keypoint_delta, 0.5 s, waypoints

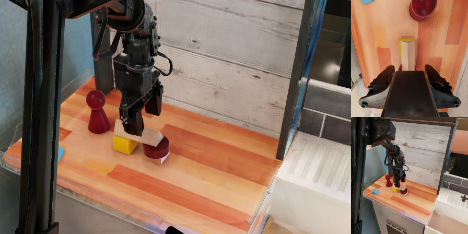R -49 463 573, 0 100 -1, 45 1 89, 51. Camera 530, 0 63 78, 100 0 0

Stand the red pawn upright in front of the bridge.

R430463549471501527533498485
